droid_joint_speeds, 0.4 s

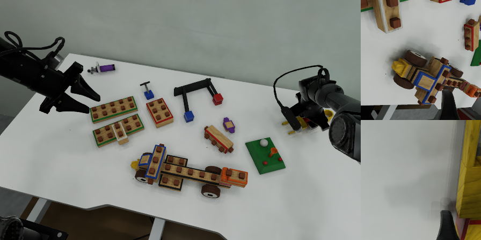R joints 2 155 -119 -27 50 -102, 536 -361 20, 18 -35 -92, 88 47 0, 46. L joints 22 95 -56 -45 64 11, 312 263 226, 19 -62 -76, 47 -63 62, 37. Camera 21 -22 643, 56 12 -82, 21 -98 0

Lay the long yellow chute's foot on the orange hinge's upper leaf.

[0.00, 0.01, -0.01, 0.00, 0.00, -0.01, 0.99, 0.00, 0.00, 0.00, 0.00, 0.00, 0.00, 0.63]
